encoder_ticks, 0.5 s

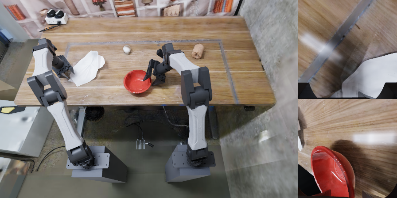R joints 12 126 97 -44 -37 25, 407 -43 54, 11 64 -76, -9 -76 -65, 61. L joints 23 145 133 -61 5 -16, 486 426 25, 30 2 -95, 60 -78 17, 43. Camera -121 -48 858, 46 1 -89, -1 -100 -1
2183,3485,3156,1550,1627,2337,61,2311,3695,3557,1349,2109,1862,43

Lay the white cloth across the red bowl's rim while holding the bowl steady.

2183,3486,3141,1579,1633,2339,61,2312,3717,3550,1353,2108,1870,43
